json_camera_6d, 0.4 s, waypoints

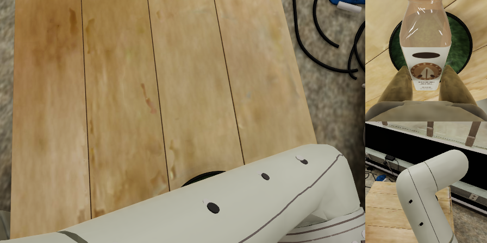R 86 159 669, -18 27 95, -43 84 -32, 69. Camera 792, 0 -35 -93
{"arm": {"position": [0.086, 0.159, 0.669], "rotation": [0.882, 0.470, 0.037, -0.435, 0.840, -0.324], "gripper": 0.069}}

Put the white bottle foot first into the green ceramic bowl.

{"arm": {"position": [0.089, 0.172, 0.672], "rotation": [0.882, 0.470, 0.029, -0.437, 0.840, -0.321], "gripper": 0.029}}
